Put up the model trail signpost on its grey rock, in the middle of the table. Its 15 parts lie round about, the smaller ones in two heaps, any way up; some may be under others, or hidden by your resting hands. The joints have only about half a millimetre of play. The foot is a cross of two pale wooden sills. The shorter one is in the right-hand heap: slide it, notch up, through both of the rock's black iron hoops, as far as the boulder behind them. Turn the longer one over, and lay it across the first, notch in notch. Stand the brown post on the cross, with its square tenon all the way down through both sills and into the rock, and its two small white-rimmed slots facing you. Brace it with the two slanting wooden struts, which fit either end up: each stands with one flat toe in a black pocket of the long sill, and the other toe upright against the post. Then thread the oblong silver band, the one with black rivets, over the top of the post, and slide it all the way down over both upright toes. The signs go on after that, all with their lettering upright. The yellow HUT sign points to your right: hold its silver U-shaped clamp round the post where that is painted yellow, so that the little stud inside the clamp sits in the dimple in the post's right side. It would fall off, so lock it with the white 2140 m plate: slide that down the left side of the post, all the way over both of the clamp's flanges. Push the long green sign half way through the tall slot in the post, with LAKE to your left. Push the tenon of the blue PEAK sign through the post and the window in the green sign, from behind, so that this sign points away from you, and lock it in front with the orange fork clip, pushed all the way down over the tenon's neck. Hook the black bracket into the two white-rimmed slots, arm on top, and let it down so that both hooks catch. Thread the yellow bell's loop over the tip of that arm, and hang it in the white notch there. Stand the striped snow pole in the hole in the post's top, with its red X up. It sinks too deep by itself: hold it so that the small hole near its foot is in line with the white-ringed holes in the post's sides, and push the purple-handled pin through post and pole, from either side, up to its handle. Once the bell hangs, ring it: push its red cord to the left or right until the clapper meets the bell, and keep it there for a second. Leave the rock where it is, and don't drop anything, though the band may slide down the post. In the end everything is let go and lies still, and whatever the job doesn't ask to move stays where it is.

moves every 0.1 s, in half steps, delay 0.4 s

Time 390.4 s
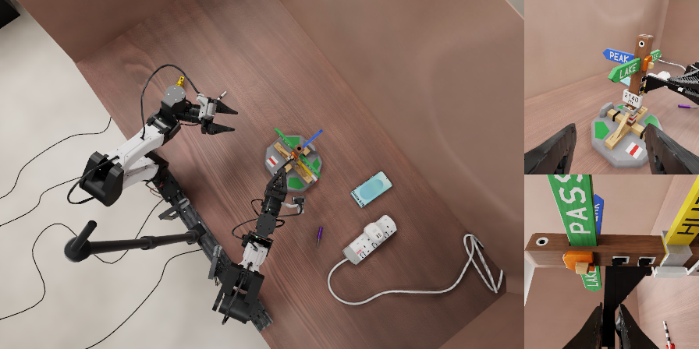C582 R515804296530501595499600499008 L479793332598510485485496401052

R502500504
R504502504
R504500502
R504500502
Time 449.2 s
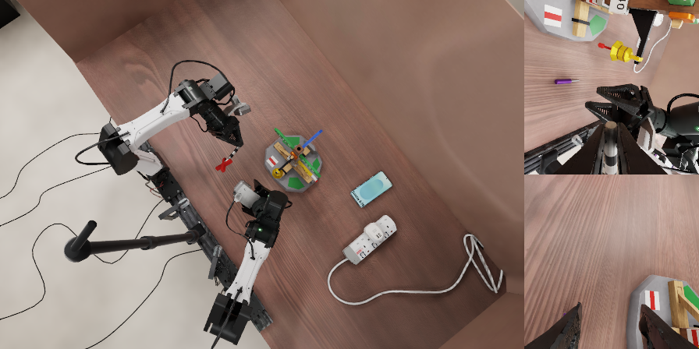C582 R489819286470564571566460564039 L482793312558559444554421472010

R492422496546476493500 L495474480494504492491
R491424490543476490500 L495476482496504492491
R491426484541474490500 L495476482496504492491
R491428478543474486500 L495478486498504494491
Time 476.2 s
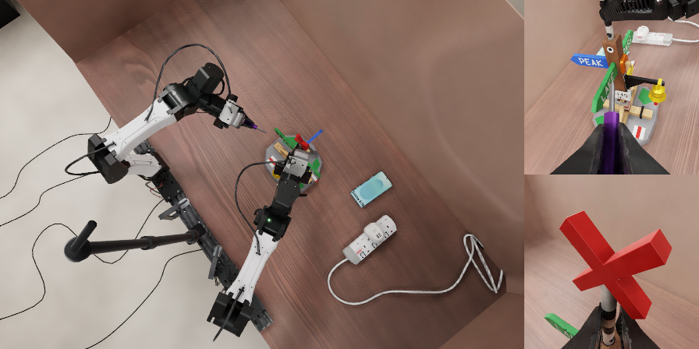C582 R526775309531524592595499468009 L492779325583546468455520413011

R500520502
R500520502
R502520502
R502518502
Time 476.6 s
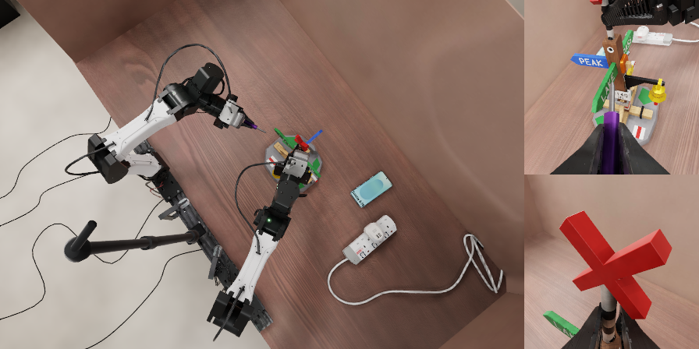C582 R526776309531524592595499468009 L492779325583546468455520413011

R502518502
R502516504
R502512504
R502512504
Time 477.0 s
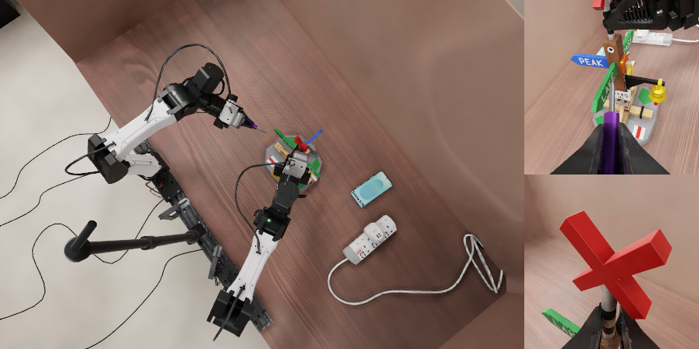C582 R526778309531523592595499468009 L492779325583546468455520413011

R502512504
R502512504
R502512504
R502512504
R502512504
R502510502
R500506502
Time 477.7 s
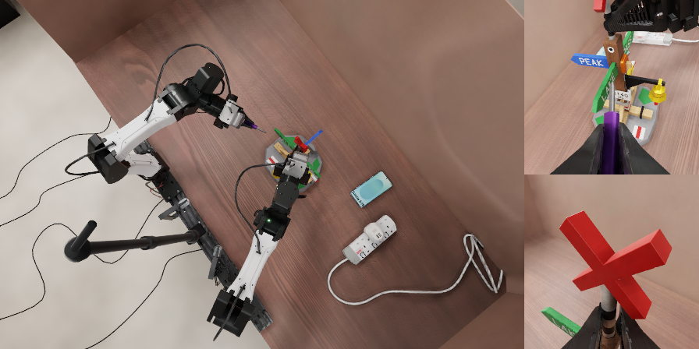C582 R526778309531523592595499468009 L492779325583546468455520413011

hold
hold
hold
hold
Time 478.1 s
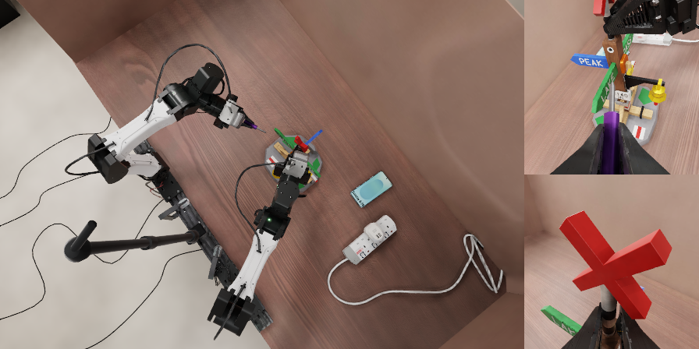C582 R526779309531524592595500468009 L492779325583546468455520413011

hold
hold
R500500500498498498492
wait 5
R500496502
R500494500
R502494500
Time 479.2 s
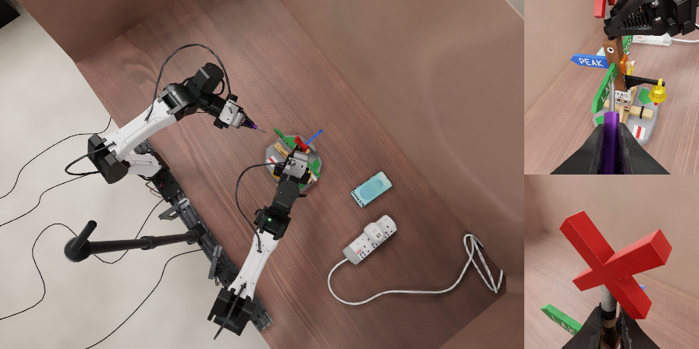C582 R526780309530525592595501469009 L492779325583546468455520413011

R500492500
R500492500
R500492502
R500492502
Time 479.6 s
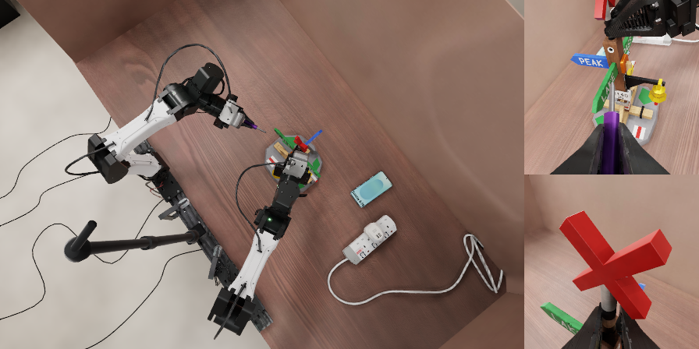C582 R526781309530526592595500469009 L492779325583547468455520413011

R500492502
R500492502 L514504493500508502490
R500492502 L529506484500518502490
R500496500 L547510487502528502490
L557512487504536498490
L561512489504538494490
L557512485504538492490
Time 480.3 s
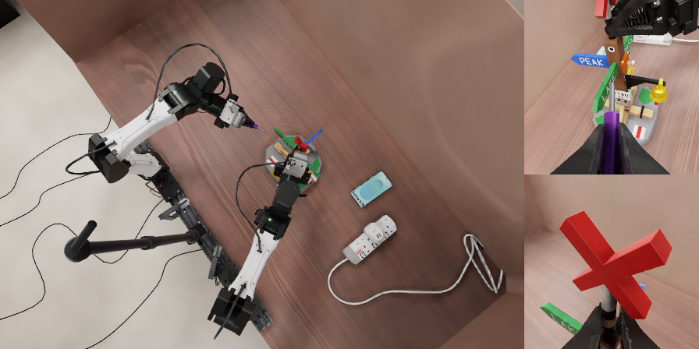C582 R526780309530525592595500469009 L493779325582547468454519413011

L545504479501532490490
L537500476501528488490
L531496474499524490490
L527498474500520492490
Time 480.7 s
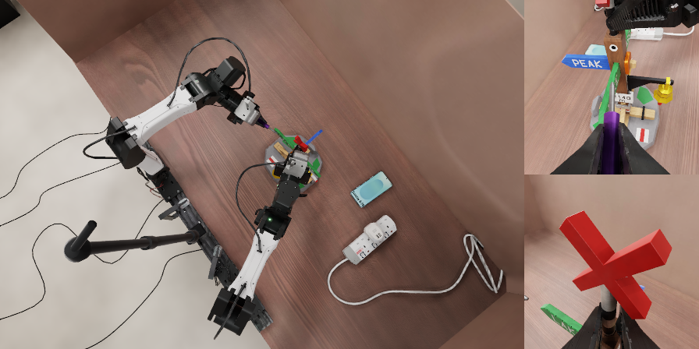C582 R526780309530525592595500469009 L502784327575550457442517420011

L521498477498516492490
L517496477498514494490
L519494479498512494490
L519494477498512494490
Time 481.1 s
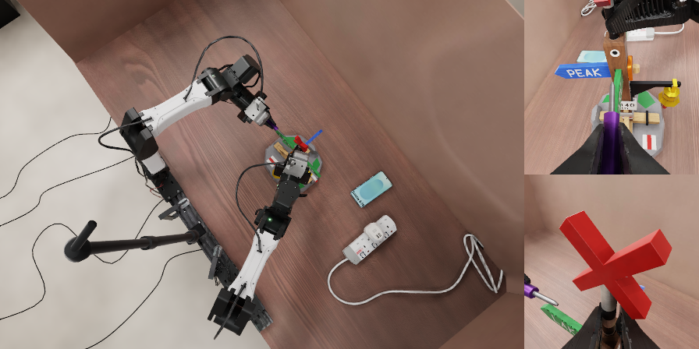C582 R526780309530525592595500469009 L508786326571550449434519427011

L519498477496512494490
L519498479496512494490
L515494481496510494490
L511492481498508494490
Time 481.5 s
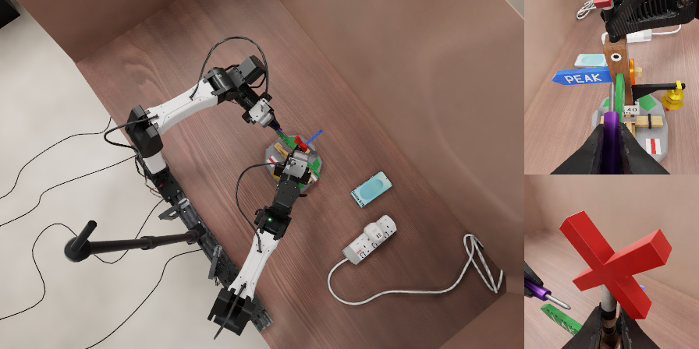C582 R526780309530525592595500469009 L511787325569549447432520430011

L507488484498508494490
L505488484498506494490
L505488484498506494490
L503490484498506494490
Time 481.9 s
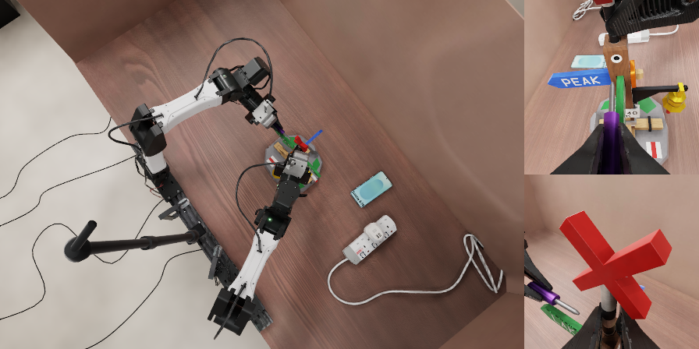C582 R526780309530525592595500469009 L513789324568549445430519431011

L503492486498506496490
L502494492
L500496496
hold
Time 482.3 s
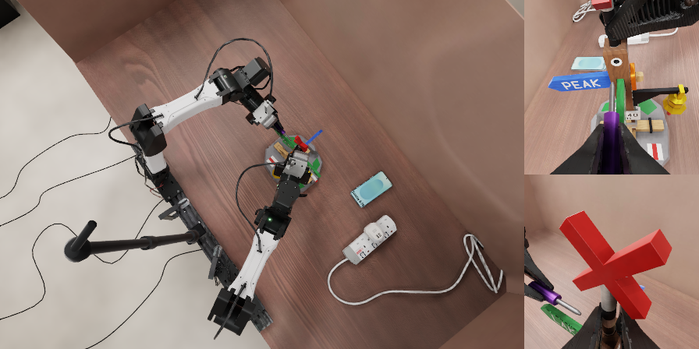C582 R526780309530525592595500469009 L513788323568548444430520432011

hold
hold
L504502498
L508504494
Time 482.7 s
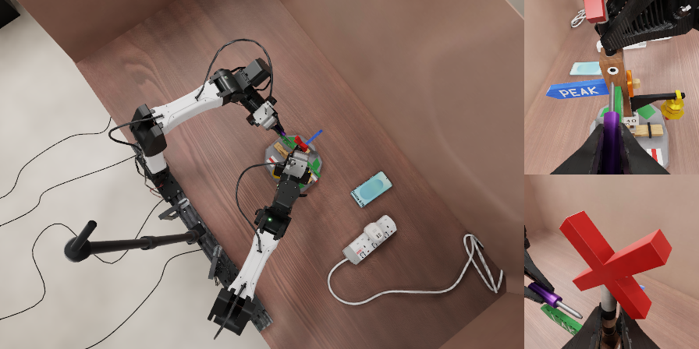C582 R526780309530525592595500469009 L513787322567547443429520433011

L510504491
L510504493
L508504498
L508506500500496504490
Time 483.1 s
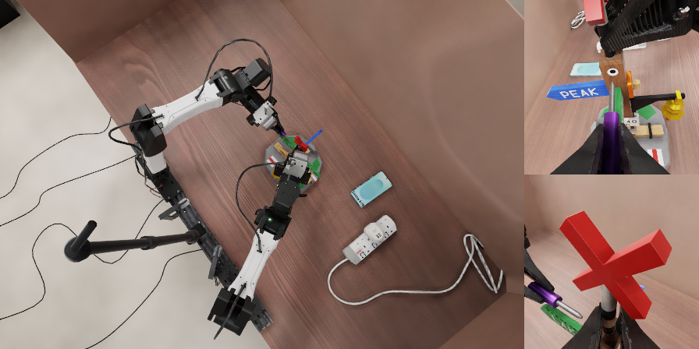C582 R526780309530525592595500469009 L514787322567546442428521433011

L506508502500496504490
L506508502500496504490
L506508504500494504490
L504508506500494504490
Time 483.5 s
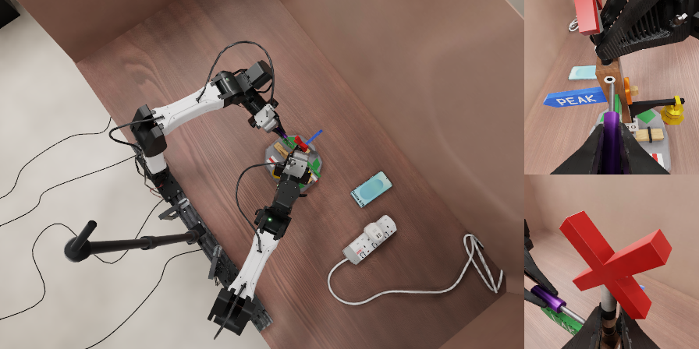C582 R526780309530525592595500469009 L515787320567546441428522435011

L502510506500494506490
L500510506500496506490
L500510506500496506490
L500510506500496504490
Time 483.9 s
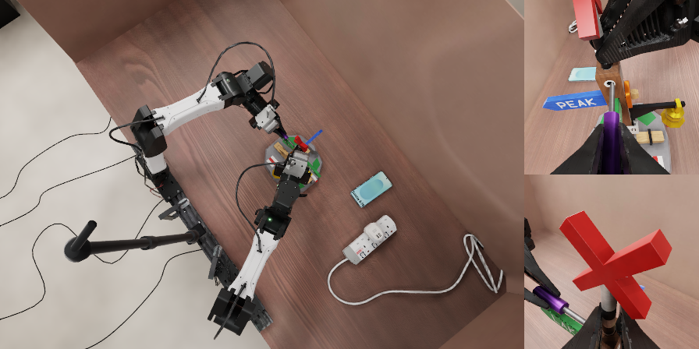C582 R526780309530525592595500469009 L515786319567546441428522435011

L500508504
L500506502
L500504502
hold
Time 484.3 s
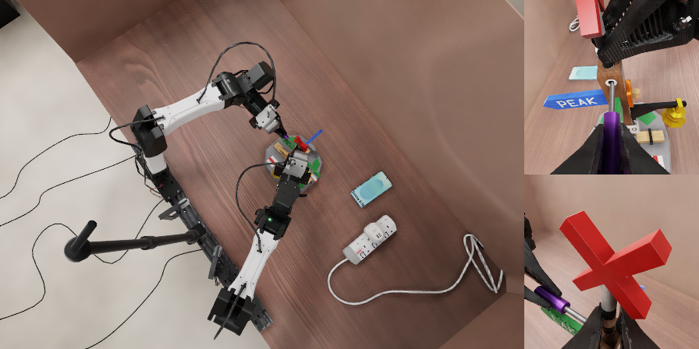C582 R526780309530525592595500469009 L516787320567546442428521434011

hold
hold
hold
hold
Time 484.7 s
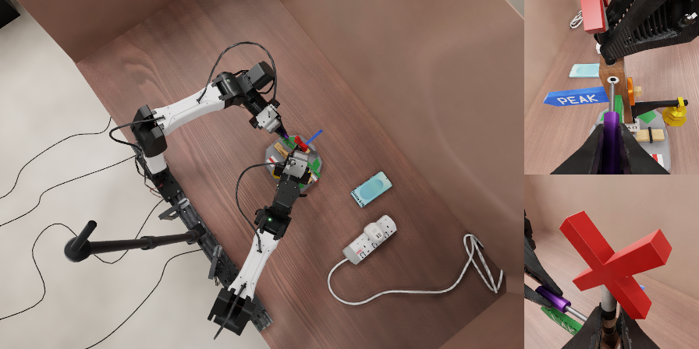C582 R526780309530525592595500469009 L516787320567547443429521433011

hold
L498504498
hold
L500504498
L502502496
L502500496
L502500494
L502500494
L502500494
L502502496
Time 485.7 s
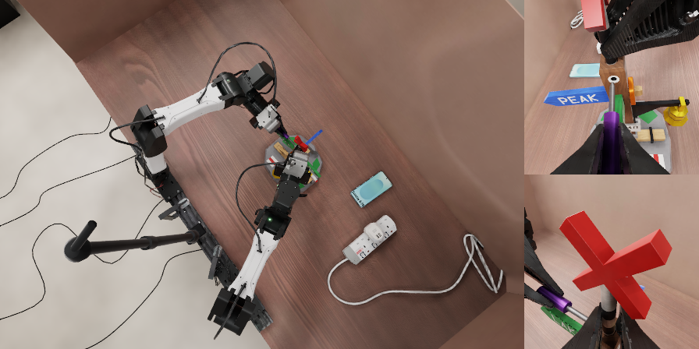C582 R526780309530525592595500469009 L516787320567547443429521433011

L502502496
hold
hold
hold
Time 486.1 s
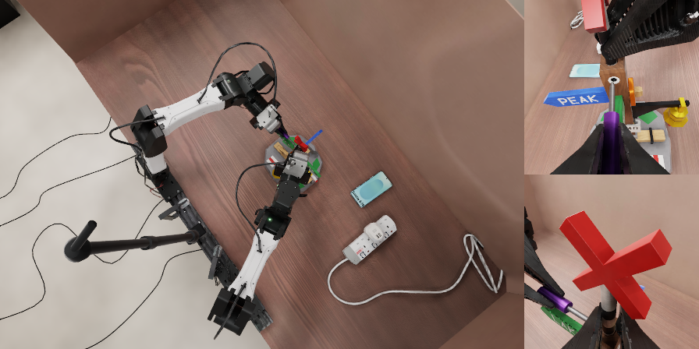C582 R526780309530525592595500469009 L516787320567547443429520433011

hold
hold
L500500500502500502490
L500500498
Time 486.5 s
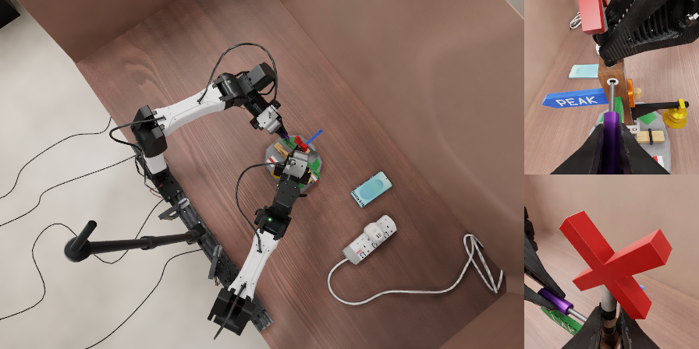C582 R526780309530525592595500469009 L516788319567547443429520433011

L502500498
L502498498
L502498498
L502496498
L504496498
L504496496
L506496496
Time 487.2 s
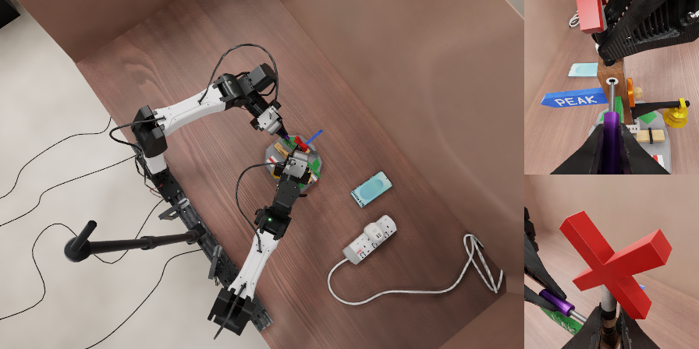C582 R526780309530525592595500469009 L516788319567548443428520433011

L506496494
L506496494
L506496496
L504496496
L504496496
L504496496
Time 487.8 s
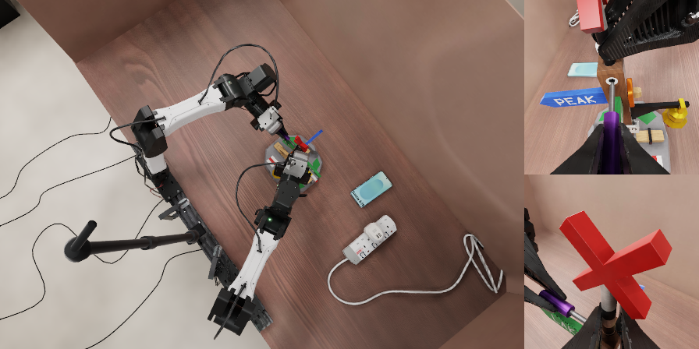C582 R526780309530525592595500469009 L517788319567548443429520433011

L504496496
L504496496
L502496498
L502496498
L502496498
hold
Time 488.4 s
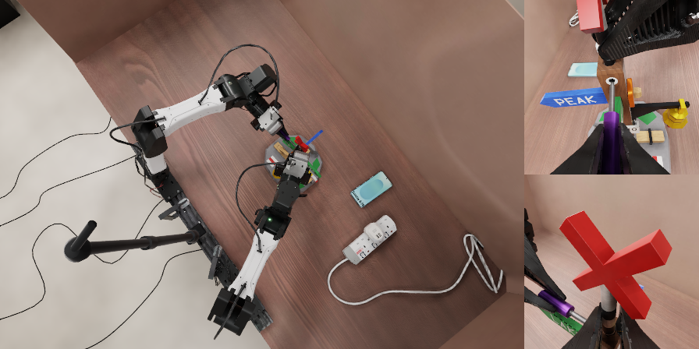C582 R526780309531525592595499468009 L517788319567548443429520433011

hold
hold
hold
hold
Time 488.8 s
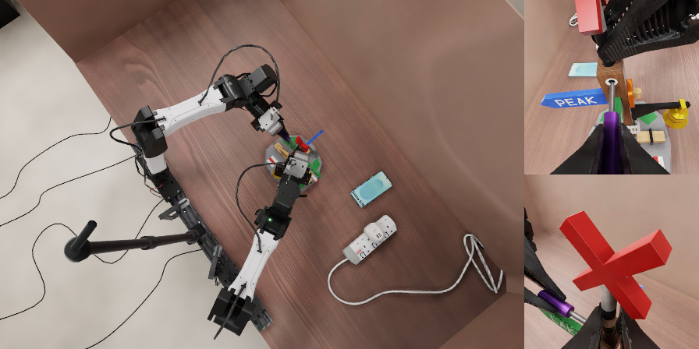C582 R527780309531525592595499468009 L517788318567548443429520433011

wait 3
L500500502500498500509
L500500500
L502500498
hold
hold
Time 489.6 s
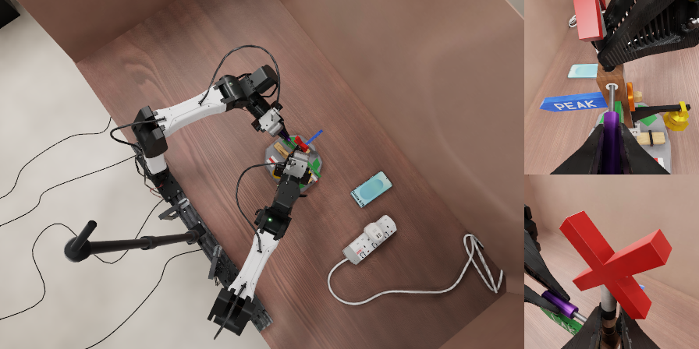C582 R526780309530525592595500469009 L517788318567548443428520433011

L502502498
L502502496
L502502496
L500502496
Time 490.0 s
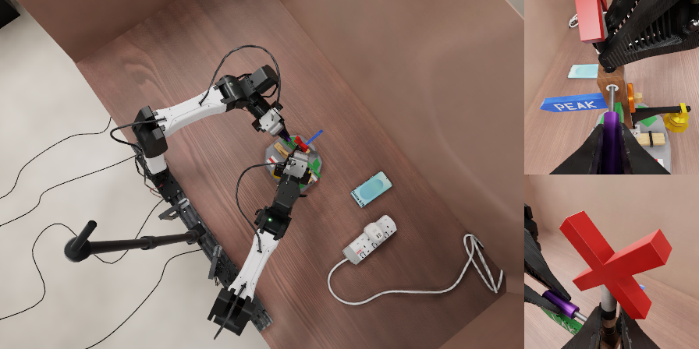C582 R526780309530525592595500469009 L518787318567548443428520433012

L500502498
L502502496
L502502494
L504502492
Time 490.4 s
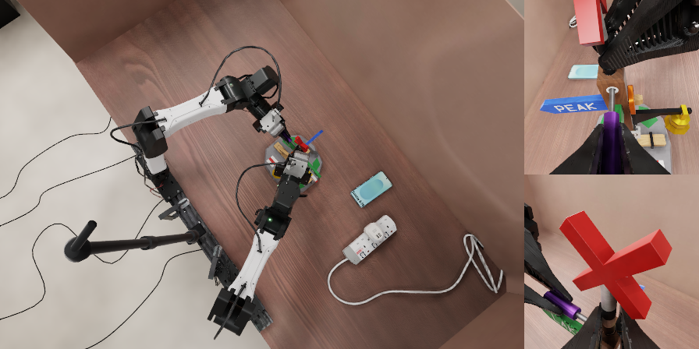C582 R526780309530525592595500469009 L518787317567548443429520433012

L504502492
L504502492
L502502494
L502502494
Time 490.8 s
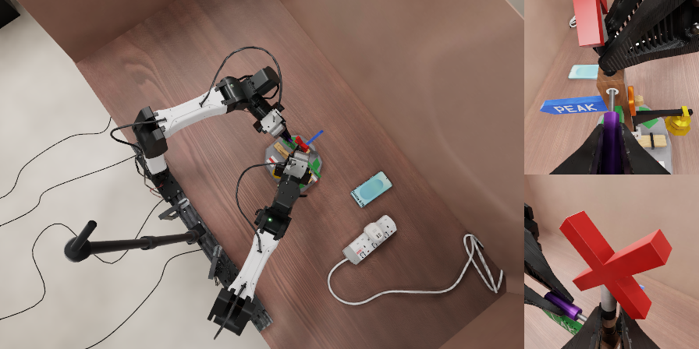C582 R527780309531525592595499468009 L519787317567548444429520433012

L500502496
L498502496
hold
hold
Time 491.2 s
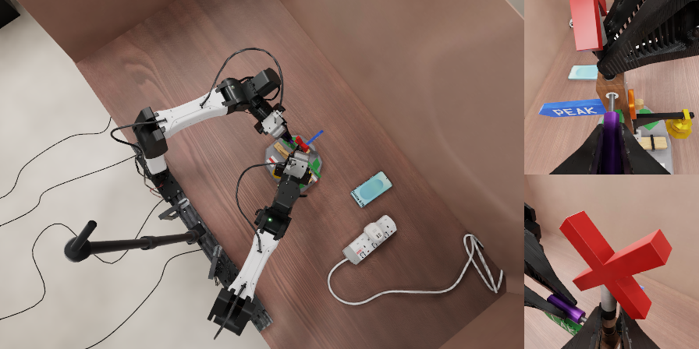C582 R527780309531525592595499468009 L520787316567549444429521433012

hold
hold
hold
hold
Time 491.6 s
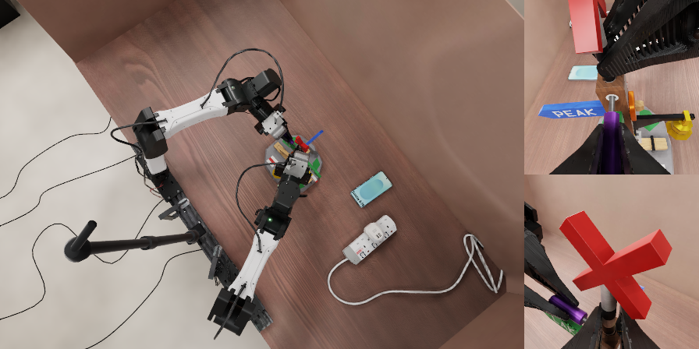C582 R526780309530525592595499469009 L520787316567548444429521433012

hold
L500500498
L504500496
L506500496
